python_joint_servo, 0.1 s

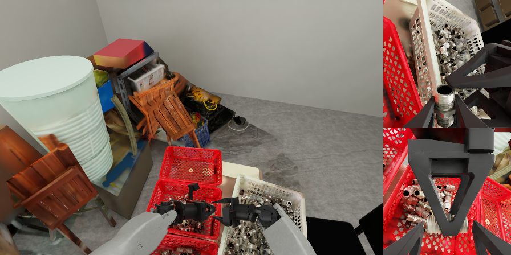R joints 1 -17 17 89 29 20 52, 511 -41 207, 31 82 -48, 85 0 53, 53. L joints 17 33 -50 -87 73 30 12, 514 -26 204, 29 -84 -46, -44 -55 71, 21. Torso joints -265. Base. Camera 157 61 968, 75 -1 -66, -1 -100 0
right.servo_j([0.020, -0.304, 0.293, 1.559, 0.510, 0.351, 0.911])
right.gripper.move(0.053)
left.servo_j([0.290, 0.569, -0.875, -1.512, 1.267, 0.522, 0.213])
left.gripper.move(0.021)
torso.move(-0.265)
base.move(0.000, 0.000, 0.000)

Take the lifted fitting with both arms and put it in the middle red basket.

right.servo_j([0.024, -0.312, 0.285, 1.577, 0.491, 0.351, 0.925])
right.gripper.move(0.054)
left.gripper.move(0.015)
